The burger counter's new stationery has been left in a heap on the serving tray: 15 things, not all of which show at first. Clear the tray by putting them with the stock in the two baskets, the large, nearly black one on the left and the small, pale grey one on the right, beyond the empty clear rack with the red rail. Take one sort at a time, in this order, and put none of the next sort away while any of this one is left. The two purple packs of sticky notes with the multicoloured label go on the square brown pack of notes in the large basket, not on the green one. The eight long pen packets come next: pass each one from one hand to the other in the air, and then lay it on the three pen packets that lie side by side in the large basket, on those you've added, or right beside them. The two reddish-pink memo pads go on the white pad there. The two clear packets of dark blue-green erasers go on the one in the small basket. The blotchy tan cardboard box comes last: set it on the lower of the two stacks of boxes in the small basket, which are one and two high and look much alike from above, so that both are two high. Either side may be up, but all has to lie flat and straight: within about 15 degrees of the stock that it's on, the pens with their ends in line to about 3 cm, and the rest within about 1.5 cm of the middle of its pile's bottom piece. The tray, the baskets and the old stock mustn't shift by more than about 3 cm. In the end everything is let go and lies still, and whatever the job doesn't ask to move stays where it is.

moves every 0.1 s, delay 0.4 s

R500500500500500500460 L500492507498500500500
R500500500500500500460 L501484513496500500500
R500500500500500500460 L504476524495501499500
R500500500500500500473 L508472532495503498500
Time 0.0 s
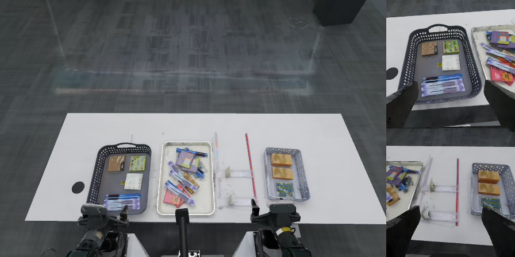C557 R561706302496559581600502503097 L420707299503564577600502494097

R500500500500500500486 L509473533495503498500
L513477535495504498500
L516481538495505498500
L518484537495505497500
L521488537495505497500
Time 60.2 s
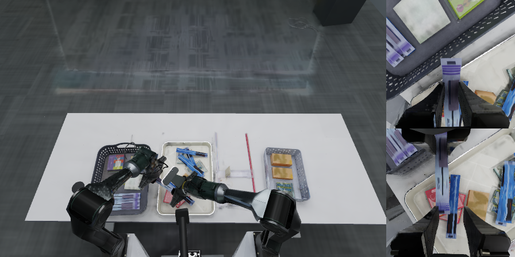C557 R478732322467590526558498581037 L450736336499600501554500584019

R518515527501502497500 L459496479499485499490
R517516527501502497500 L459497478499485499490
R517516527501502497500 L459500477499485499490
R517515528501502497500 L460503477499485499490
R516513528501502497500 L461505478499485499490
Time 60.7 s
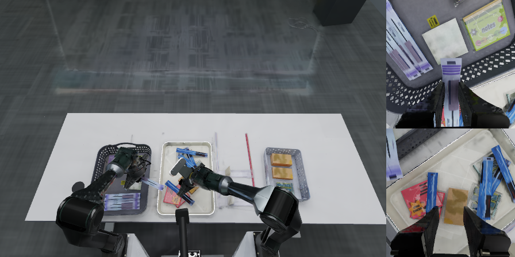C557 R486734333471591529561494579037 L433734334499600502539499592019

R513516526502502498500 L465514481499485499490
R510519523502502498500 L468521482500485499490
R508522520 L470526484500485499490
R506517514 L480519488500490499490
R505515510 L486521491500492499490
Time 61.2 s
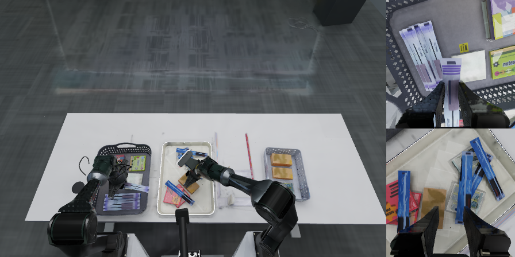C557 R494738344476592531564491576037 L416734327499600500518500598019

R504515507501500499500 L490523492500494499490
R503517506 L491525492499494499490
R504518505 L492522492499494499490
R505516504 L494518493499495499490
R505514503 L495515493499496499490
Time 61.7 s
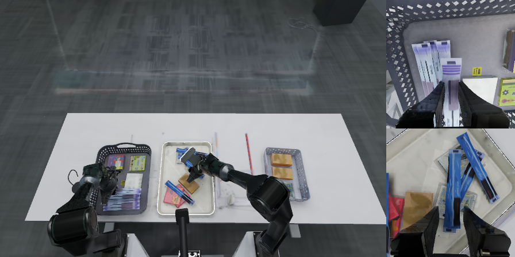C557 R496744350477592533566490575037 L406742322500600501502499600019

R505512501 L497512494499497499490
R504513500 L499511494
R504514499 L501511494
R504515499 L501512494
R504515499 L501512494
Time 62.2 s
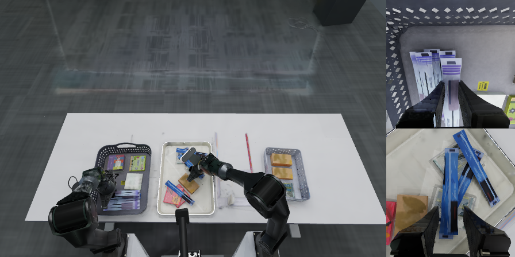C557 R496747352477591534566489574037 L403749321500600501496499600019

R503513499 L502510495
R503511500 L502507495
R503509500 L502504494
R503508499 L502503494
R503507499 L502503494
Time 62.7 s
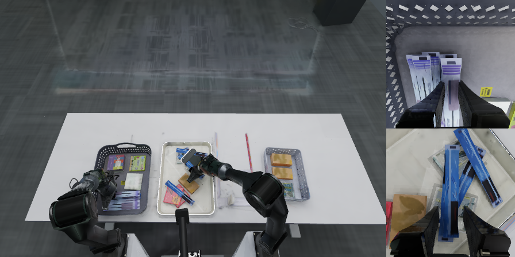C557 R497749352477591534566489574037 L403753321500600501495499600019

R504507499 L502502495
R503506499 L501501497
R502504499
R501502500
hold
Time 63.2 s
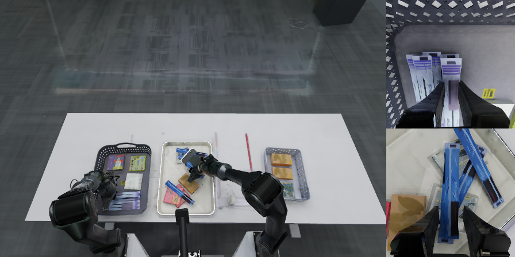C557 R497750352478591534566489575037 L403754320500600500495500600019

hold
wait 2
R499500499500500499472 L500500500500500500514
R499500499500500499472 L500500500500500500512
R499500499500500500484 L500499500500500500507
R499499499500500500491
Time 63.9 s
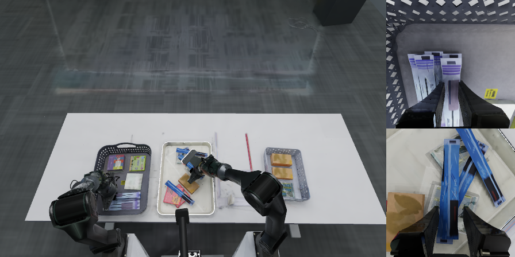C557 R497752352478592533566488575037 L403754320501600500494501600019

R500494499500500500491 L499490500
R500490499500500500491 L499481500
R495484493499499500490 L511475505501505501500
R489479487 L522471510501510501500
R483477485500498502490 L528473512500512501500
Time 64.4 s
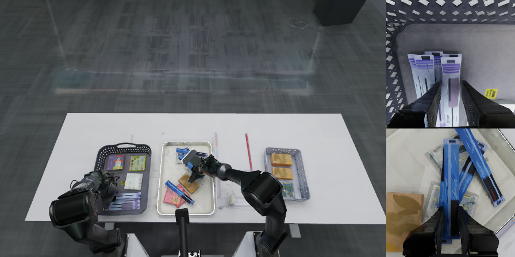C557 R498752352479592534566488574019 L403754320501600500494500600029

R479478481500498504490 L532476512500513501500
R477479479499498504490 L535479513500514501500
R476479477499498504490 L537481514501515501500
R475480475499498504490 L538481515501515501500
R474481474499498505490 L539481515501515501500
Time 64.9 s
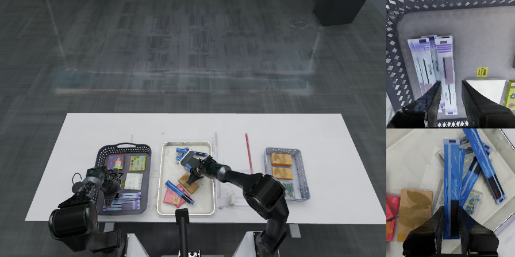C557 R495748348479592532564488576019 L410746322501600500503500600029

R474482474499497505490 L539481514501515502500
R473483473499497505490 L538481513500516502500
R473482473499497504490 L538482513499516502500
R473482473499498504490 L538483513499516502500
R474482473498498504490 L538483513500515502500
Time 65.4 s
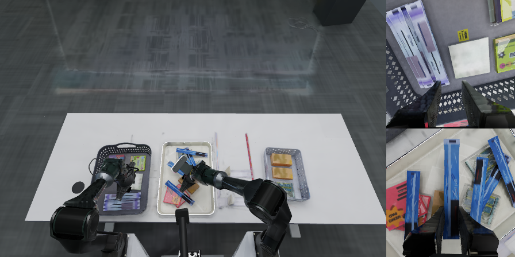C557 R487743338475592529561491579019 L426739328501600501524499597029

R475483475499498504490 L536484512500515502500
R478484477499498504490 L532485511500514501500
R482486481499498504490 L525488508500511501500
R489489490 L518498502500507502500
R494491496 L513505498500504502500
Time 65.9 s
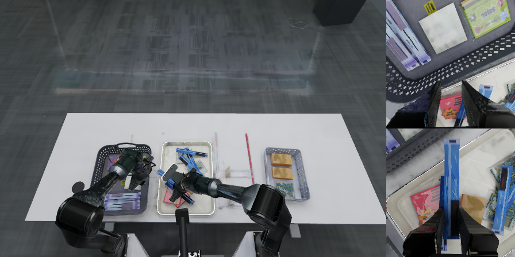C557 R476739327470592526557495582019 L442733333501600501545499589029

R496492498 L510509497
R497492498 L508509498
R497492498 L506509497
R497493499 L505508497
R498495499 L505508498
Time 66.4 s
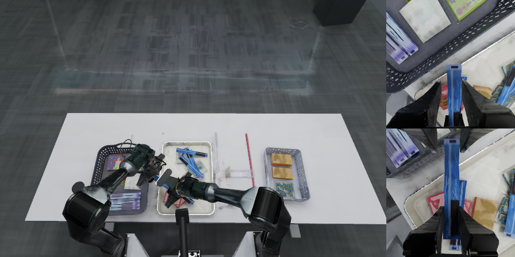C557 R472737322468591525555497583019 L451731334501600500554500584029

R499497500 L505508498
L505507498
L503505499
L502502500
hold
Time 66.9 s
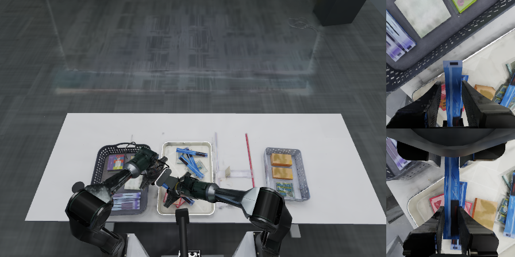C557 R471735321466591525555498583019 L454734333501600500554500584029

hold
hold
L500500501500500501480
L501500501500500501480
L501500501500500500490
L501500502501500500491
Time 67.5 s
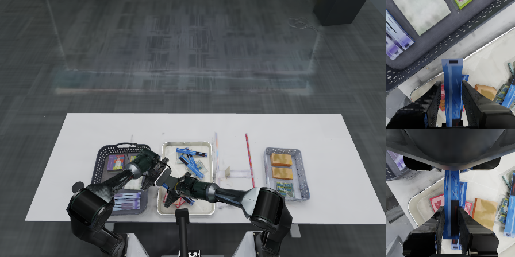C557 R471735321466591525555498583019 L455736333500600500554500584029

L501499502501500500491
L500499501500500500491
R500500500500500500520
R500500500500500500520
R500500500500500500513
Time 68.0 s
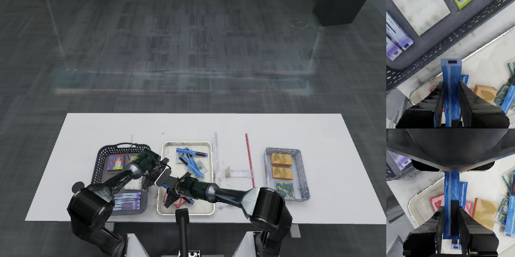C557 R471735321466591525555498583019 L455736333500600500554500584019

L501499502
L495499505
L489499508
R510497497 L475498508500498500490
R521494495500502499500 L464498507500495500490
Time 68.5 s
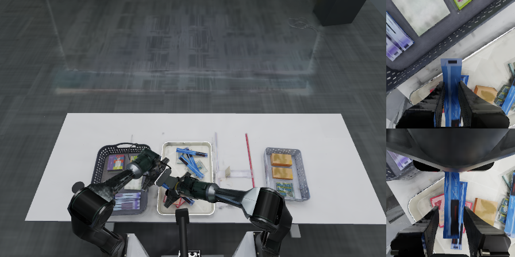C557 R471735321466591525555498583037 L455736333500600500555500584019

R526494493 L462498504500494499490
R527502503500503498500 L462497491500492499490
R526508513500504497500 L462495481499489499490
R525512521500504497500 L463495474499487499490
R523513526501504497500 L463496473499486499490
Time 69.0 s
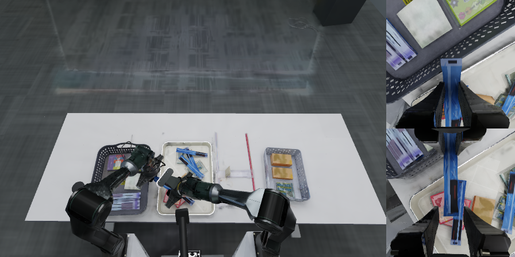C557 R473732320465590525556498583037 L447736336499600501552500586019

R522514528501504498500 L464497472500486499490
R521515529501505498500 L465498473500486499490
R521517529501505497500 L465501473499486499490
R522519529500504497500 L464505473499485498490
R522520528500504497500 L466507473499485498490
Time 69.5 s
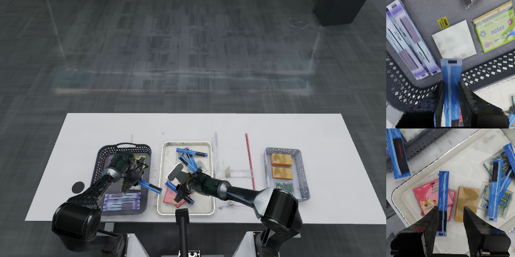C557 R483734327469591528561496579037 L431734330499600501537500593019

R521522526500503496500 L469514475500486498490
R519524523500504496500 L472521477500486499490
R517525522500503497500 L473525479501486499490
R512519514 L483518486501490499490
R509520509500500498500 L489519489501493499490
